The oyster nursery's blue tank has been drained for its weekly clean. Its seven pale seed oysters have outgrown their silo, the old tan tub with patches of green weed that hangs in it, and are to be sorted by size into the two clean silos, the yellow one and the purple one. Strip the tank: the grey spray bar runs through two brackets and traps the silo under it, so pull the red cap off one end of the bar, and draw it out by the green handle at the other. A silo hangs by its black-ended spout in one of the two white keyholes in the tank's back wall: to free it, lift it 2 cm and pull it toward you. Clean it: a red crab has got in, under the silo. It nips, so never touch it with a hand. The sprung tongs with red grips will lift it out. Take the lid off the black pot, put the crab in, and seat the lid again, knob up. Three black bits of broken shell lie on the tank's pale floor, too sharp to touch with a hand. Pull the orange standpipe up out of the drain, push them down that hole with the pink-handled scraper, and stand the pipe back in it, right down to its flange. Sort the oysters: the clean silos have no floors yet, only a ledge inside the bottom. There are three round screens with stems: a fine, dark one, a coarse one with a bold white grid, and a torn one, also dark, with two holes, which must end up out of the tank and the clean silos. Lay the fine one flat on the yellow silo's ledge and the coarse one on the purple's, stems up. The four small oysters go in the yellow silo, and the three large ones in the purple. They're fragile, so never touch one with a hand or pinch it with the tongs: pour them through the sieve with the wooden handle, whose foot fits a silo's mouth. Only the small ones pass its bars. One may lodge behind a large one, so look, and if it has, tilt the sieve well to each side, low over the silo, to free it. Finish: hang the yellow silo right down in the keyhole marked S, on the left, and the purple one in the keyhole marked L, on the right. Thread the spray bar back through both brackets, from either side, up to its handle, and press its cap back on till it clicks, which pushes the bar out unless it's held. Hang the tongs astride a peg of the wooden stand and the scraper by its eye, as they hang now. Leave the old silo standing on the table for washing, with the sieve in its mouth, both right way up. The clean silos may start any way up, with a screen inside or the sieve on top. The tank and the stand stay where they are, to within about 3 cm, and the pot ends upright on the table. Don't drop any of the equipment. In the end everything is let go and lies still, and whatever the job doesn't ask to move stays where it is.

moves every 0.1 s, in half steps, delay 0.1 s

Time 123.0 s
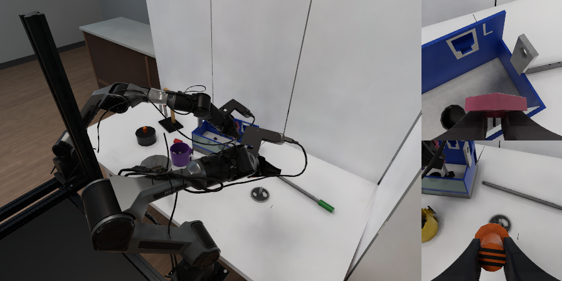C538 R534631388530567568592500460022 L529656456556577531550498414014

L499500508
L499500506
hold
hold
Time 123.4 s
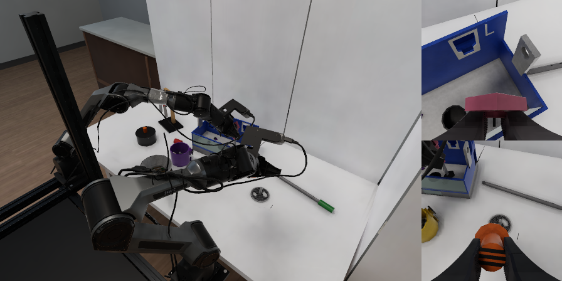C538 R534631388530567568592500460022 L529656456556577532551499414014

hold
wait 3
L499508496
L500518490501502502490
L501526492
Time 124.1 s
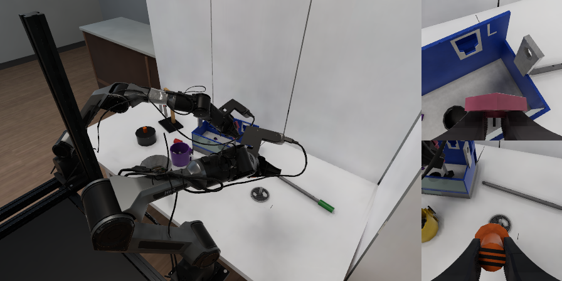C538 R534631388530567568592500460022 L529657457556577532551499414014

L502532490
L502534493
L502536496
L492524512
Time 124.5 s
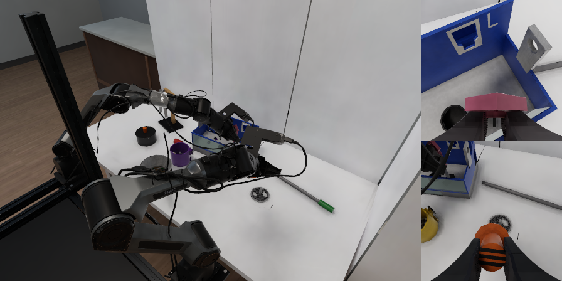C538 R534631388530567568592500460022 L529661457556576533551500414014

L483512527
L472512541
L462512557
L460512559
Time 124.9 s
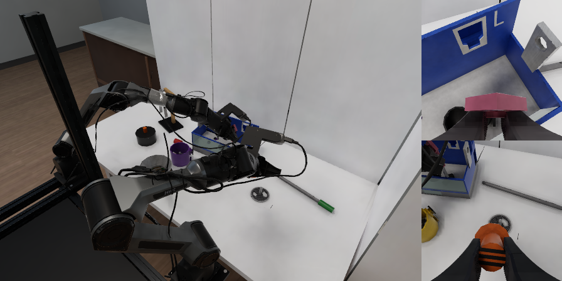C538 R534631388530567568592500460022 L527661460558575532550498413014

L462510555
L471492534
L480474519500498503490
L467476530500488503490
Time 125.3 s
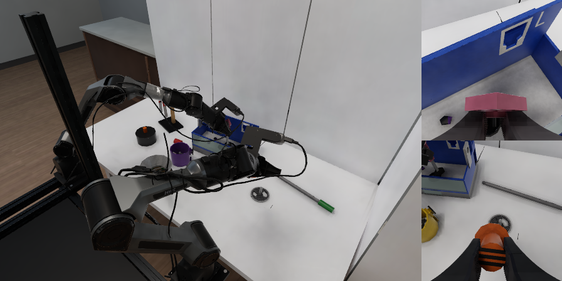C538 R534631388530567568592500460022 L522661469557576533551499414014

L452480545498478501490
L437490565497470503490
L428498580498464504490
L435502575500466503490
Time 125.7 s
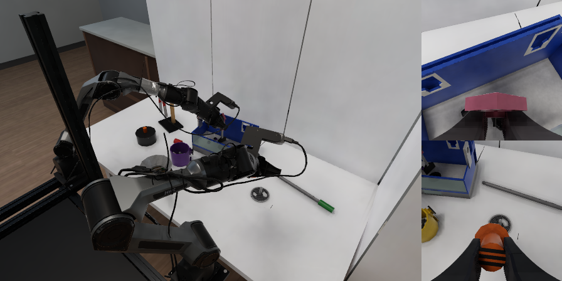C538 R534631388530567568592500460022 L516659476553576538559499419014

L443502563500472503490
L462510539500482503490
L478518518500490503490
L489522506
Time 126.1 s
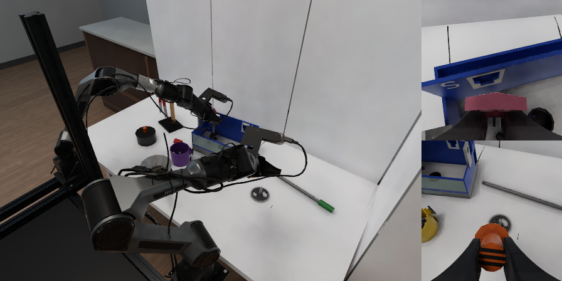C538 R534631388530567568592500460022 L507660486546576545570499429014

L496526501
L509520482
L519514466
L526512450
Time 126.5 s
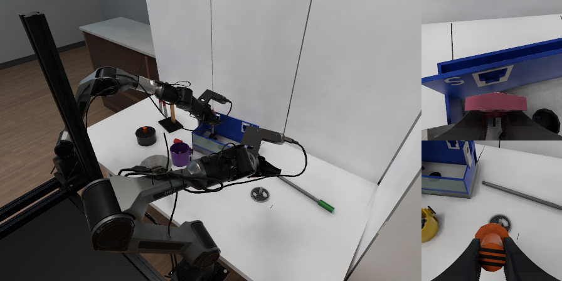C538 R534631388530567568592500460022 L507661485546576546571499430014

L528512440
L527512439
L526512440
L522510445
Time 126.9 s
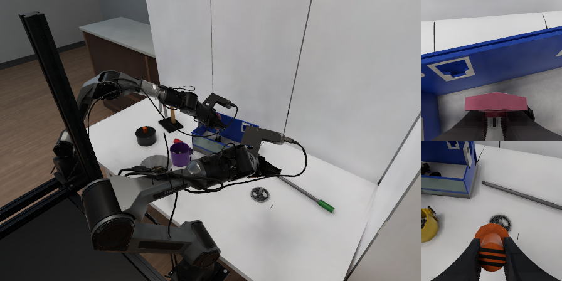C538 R534631388530567568592500460022 L513661476548575545570498429014

L519510448
L508492465
L498474481
L468474508498482504490
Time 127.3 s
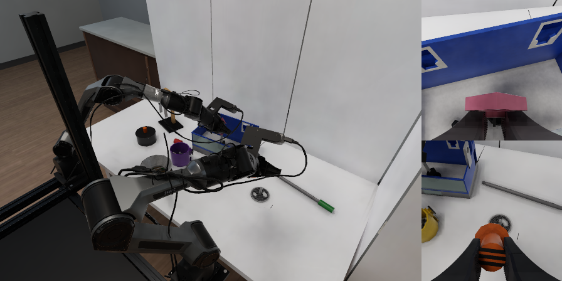C538 R534631388530567568592500460022 L516661470547576546571499429014

L445478527498470501490
L423484538498458501490
L410492545498452501490
L418496542500458503490
